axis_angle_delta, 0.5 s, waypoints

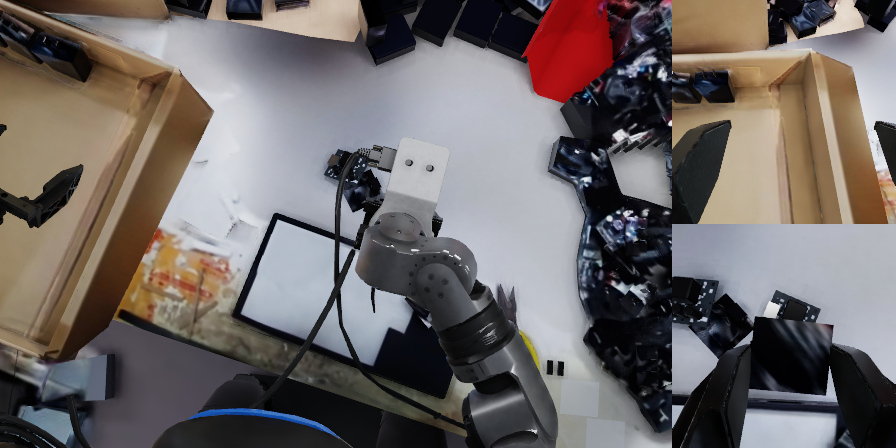R 305 -78 64, 47 -9 -88, -17 -99 1, 41. L 291 271 204, 72 -34 -60, -37 -92 7, 82. Camera 129 -21 888, 18 2 -98, 10 -99 0

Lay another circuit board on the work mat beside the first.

right position: -3.8 1.1 -0.8; rotation: -0.05 0.06 1.00 8.6; gripper: 3.5
left position: 0.0 0.0 0.0
